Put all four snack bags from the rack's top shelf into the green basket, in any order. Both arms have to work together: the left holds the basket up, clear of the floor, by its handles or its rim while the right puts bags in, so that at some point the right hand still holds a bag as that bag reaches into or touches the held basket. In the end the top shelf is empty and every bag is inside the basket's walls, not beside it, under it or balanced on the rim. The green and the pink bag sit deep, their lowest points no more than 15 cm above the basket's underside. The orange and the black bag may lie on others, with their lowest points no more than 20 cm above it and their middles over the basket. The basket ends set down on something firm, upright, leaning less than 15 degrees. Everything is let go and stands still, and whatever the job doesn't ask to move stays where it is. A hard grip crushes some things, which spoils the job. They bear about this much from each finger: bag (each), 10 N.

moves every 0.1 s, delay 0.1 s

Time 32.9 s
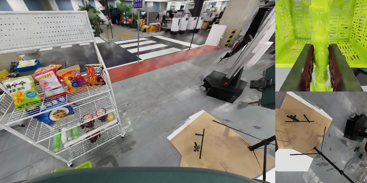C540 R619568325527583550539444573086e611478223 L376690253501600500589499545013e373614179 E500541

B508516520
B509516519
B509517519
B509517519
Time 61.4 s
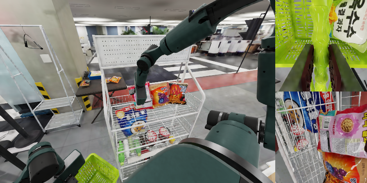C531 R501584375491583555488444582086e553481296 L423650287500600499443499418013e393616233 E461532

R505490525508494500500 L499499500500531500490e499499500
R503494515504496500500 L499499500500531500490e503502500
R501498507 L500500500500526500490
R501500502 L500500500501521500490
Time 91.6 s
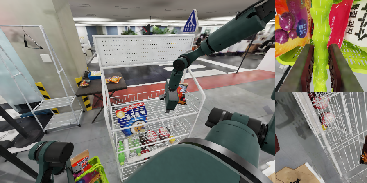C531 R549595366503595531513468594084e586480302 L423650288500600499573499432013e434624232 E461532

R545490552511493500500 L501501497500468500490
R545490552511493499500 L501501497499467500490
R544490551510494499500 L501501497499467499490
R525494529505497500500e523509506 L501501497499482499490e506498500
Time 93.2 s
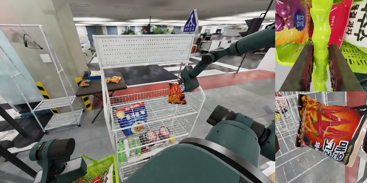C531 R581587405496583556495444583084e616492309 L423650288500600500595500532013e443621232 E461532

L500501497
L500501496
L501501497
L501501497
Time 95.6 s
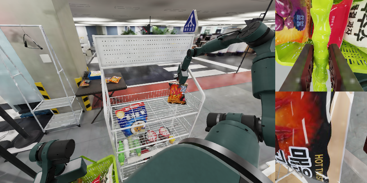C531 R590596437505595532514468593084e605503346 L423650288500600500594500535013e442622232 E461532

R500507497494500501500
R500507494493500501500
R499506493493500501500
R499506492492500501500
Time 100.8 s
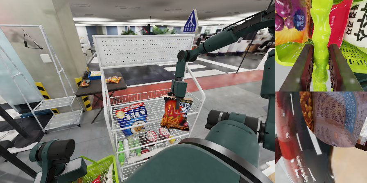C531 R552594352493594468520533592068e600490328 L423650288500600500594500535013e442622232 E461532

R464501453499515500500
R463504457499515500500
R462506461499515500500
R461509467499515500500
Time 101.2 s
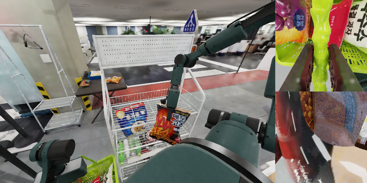C531 R535595333486594469540534585068e594485320 L423650288500600500594500535013e442622232 E461532

R461511470499515500500
R460513474500515500500
R460513477500514500500
R460515480500514500500
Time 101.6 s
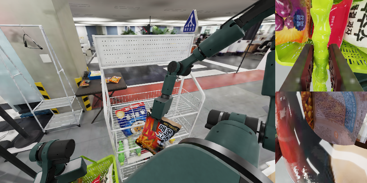C531 R520599324479594473556534575068e583482317 L423650288500600500594500535013e442622232 E461532

R459516483500515500500
R460516483500515500500
R460516483500514500500
R460516483500514500500
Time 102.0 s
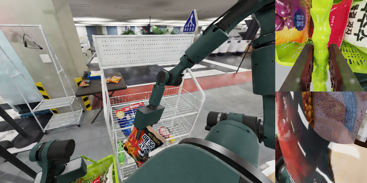C531 R500606316473594479573535559068e565482317 L423650288500600500594500535013e442622232 E461532

R460516484499515499500
R460518483499514500500
R459519483500513501500
R461525483499511502500
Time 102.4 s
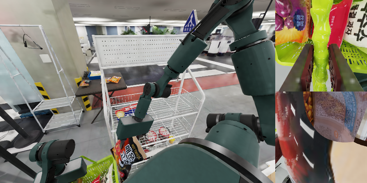C531 R483614309468594484584535541068e548487321 L423650287500600500594500535013e442622232 E461532

R461530484498509504500
R468531486497506505500
R474531488497503505500
R476534489497501506500
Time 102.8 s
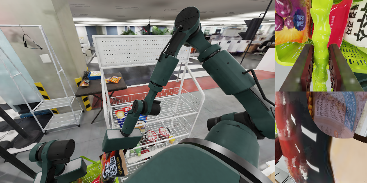C531 R469626303461591485585542532068e534503337 L423650287500600500594500535013e442622232 E461531

R475536489497500507500
R475539490496500507500
R476541490496500507500
R479541490497500506500
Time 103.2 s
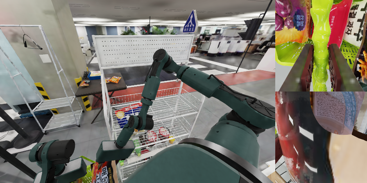C531 R459640300452586481580551532068e527527356 L423650287500600500594500535013e442622232 E461531

R481539490498500505500
R485532493498500503500
R488527494
R490526496
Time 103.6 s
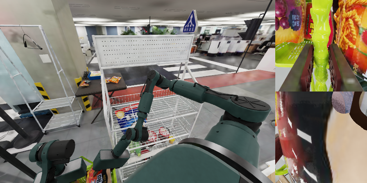C531 R450655298446582480576558529068e522552361 L423650287500600499594500535013e442622232 E461531

R491525496
R492525495
R492525495
R494520497
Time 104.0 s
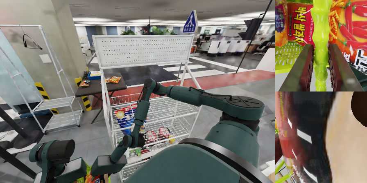C531 R446666296446582479576558529068e519561359 L423650287500600499594500535013e442622232 E461531

R496514498
R498506499
hold
hold
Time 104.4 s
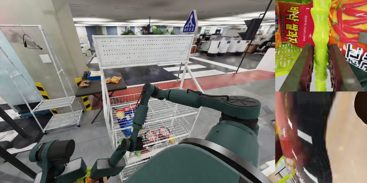C531 R445669296446582479576558529068e518565358 L423650287500600499594500535013e442622232 E461531

hold
hold
hold
hold
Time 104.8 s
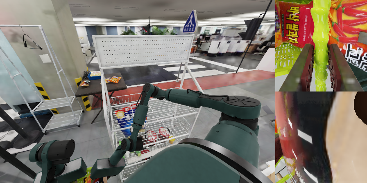C531 R445669296446582479577558529068e518565358 L423650287500600499594500535013e442622232 E461531

R500500500500500501518
R500500500500500501518
R500500500500500500508
hold
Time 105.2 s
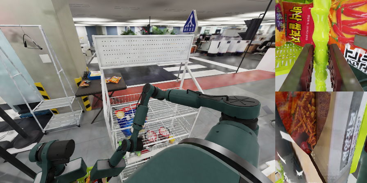C531 R445669295446582479576558529086e518566358 L423650287500600499594500535013e442622232 E461531

hold
hold
R503496501
R506491502
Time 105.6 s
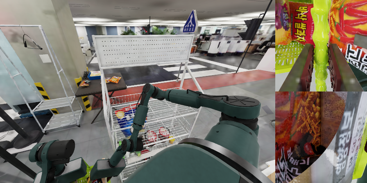C531 R446669295446582479576558529086e518564359 L423650287500600499594500535013e442622232 E461531

R512481505
R517473507
R521469510
R524468511500501501500
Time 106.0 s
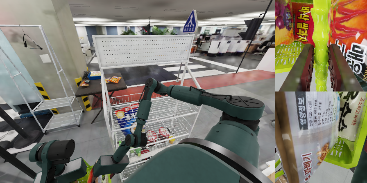C531 R453659297447582478576558529086e524556363 L423650287500600499594500535013e442622232 E461531

R531465514
R539463516
R541462518500500501500
R541462517
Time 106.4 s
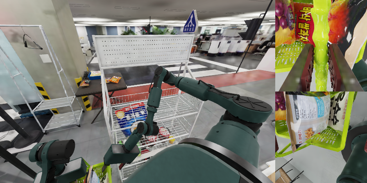C531 R468644303446581478576559529086e539543369 L423650287500600500594500535013e442622232 E461531

R539464517500501502500
R537466516
R533470514
R529473513
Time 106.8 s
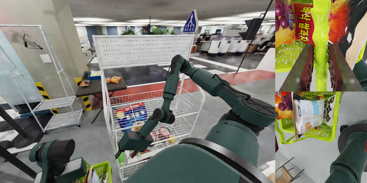C531 R483632309444580479575560528086e558532373 L423650287500600500594500535013e442622232 E461532

R520482509
R511489506
R505495503
R501498501
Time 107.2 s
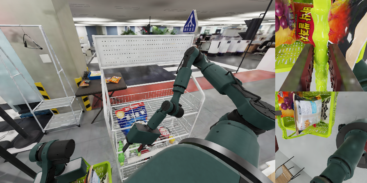C531 R490625312444580479575560528086e570524371 L423650287500600500594500535013e442622232 E461532

hold
hold
L500501496
L499502493
L496506485500499500490
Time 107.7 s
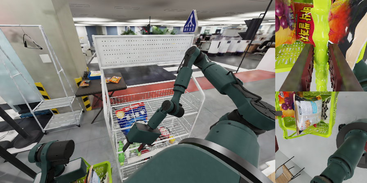C531 R490625312444580479575560528086e571524371 L423650287500600500594500535013e442623231 E461532

L494510479500498500490
L492514469500497499490
L491516462499497500490
L489520454499497500490
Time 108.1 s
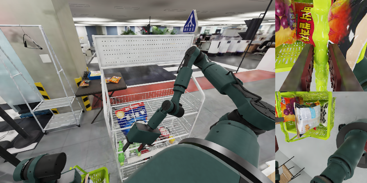C531 R490625312444580479575560528086e571524371 L420654276500600500592499538013e442629223 E461532

L487523449500496500490
L487523446500496500490
L487523445499496500490
L487524445499496500490
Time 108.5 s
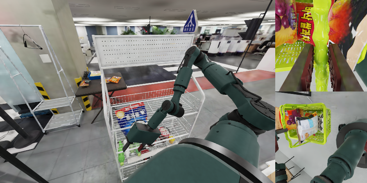C531 R490625312444580479575560528086e571524371 L414663256500600501590499543013e441639206 E461532

L487524446499496500490
L486523446499496500490
L486523446500496500490
L487523445500496500490
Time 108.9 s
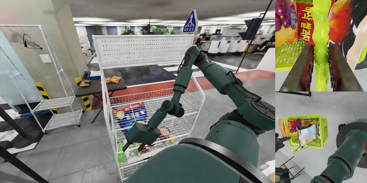C531 R490625312444580479575560528086e571524371 L407674230500600500587500549013e442644182 E461532

L488523445499496499490
L488523445499495499490
L487523445499495500490
L488524446499496500490
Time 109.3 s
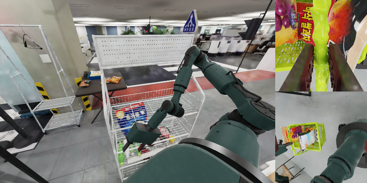C531 R490625312444580479575560528086e571524371 L402682211501600500584499554013e444642161 E461532

L489525448500497500490
L490528452500497500490
L491530456499496500490
L494534462499497499490
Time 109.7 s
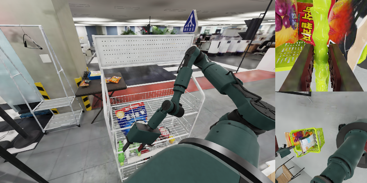C531 R490625312444580479575560528086e571524371 L397695189501600500580499559013e449633140 E461532

L495537466499498500490
L497541472500498500490
L499543477
L500547483500498500490
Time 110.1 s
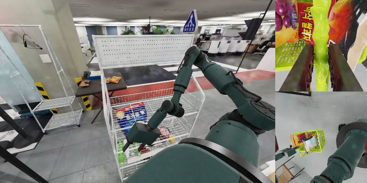C531 R490625312444580479575560528086e571524371 L395710178501600500579499561013e451628132 E461532

L501550487
L503553492
L504556496
L504557500
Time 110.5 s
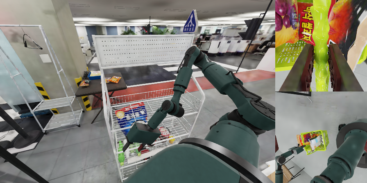C531 R490625312444580479575560528086e571524371 L397732173501600500578499562013e450629134 E461532

L505557500
L503550502
L502544502
L501536501
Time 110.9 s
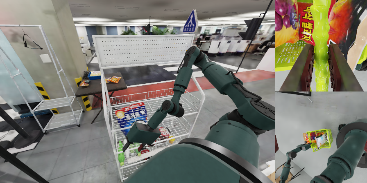C531 R490625312444580479575560528086e571524371 L399755172501600500578499562013e445635140 E461532

L501528501
L501518501
L500511501
L499505500
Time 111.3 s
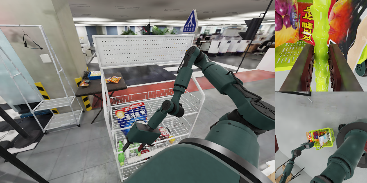C531 R490625312444580479575560528086e571524371 L400766173501600500578499562013e440638146 E461532

hold
hold
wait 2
L500503500
L500506500
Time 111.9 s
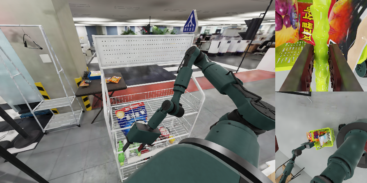C531 R490625312444580479575560528086e571524371 L400767173501600500578499562013e439639147 E461532

L500513500
L499518500
L499519501
L499520501
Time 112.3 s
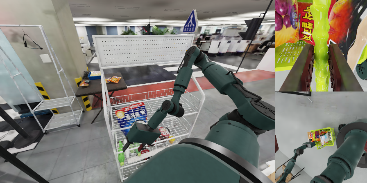C531 R490625312444580479575560528086e571524371 L400772172501600500578499562013e436640150 E461532

L497517500
L493512499
L491508496
L491506495
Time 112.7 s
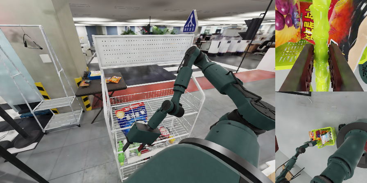C531 R490625312444580479575560528086e571524371 L398779171501600500578499563013e430642154 E461532

L491505494
L490505493
L490505493
L489505494
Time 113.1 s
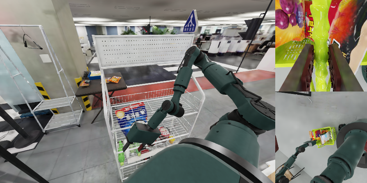C531 R490625312444580479575560528086e571524371 L394781168501600500578499563013e424643155 E461532

L492504494
L493503496
L496501498
hold
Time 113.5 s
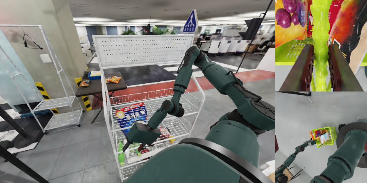C531 R490625312444580479575560528086e571524371 L392782167501600500578499563013e421643155 E461532

L500500500500500500490
B500500500
hold
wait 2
L500500500500500500540
